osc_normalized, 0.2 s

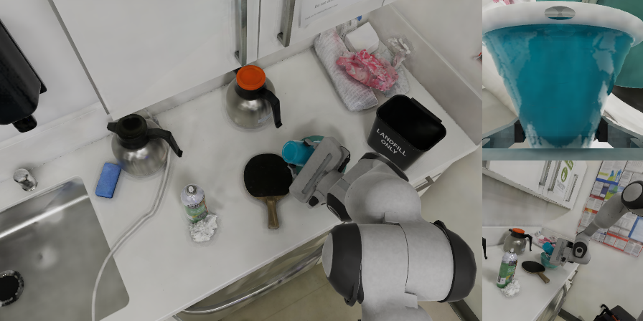R 643 36 149, 79 60 -12, -46 47 -75, 72. Camera 84 206 1212, 46 0 -89, -2 -100 -1

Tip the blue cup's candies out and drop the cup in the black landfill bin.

[0.041, -0.070, -0.002, 0.215, 0.132, -0.026, -0.83]
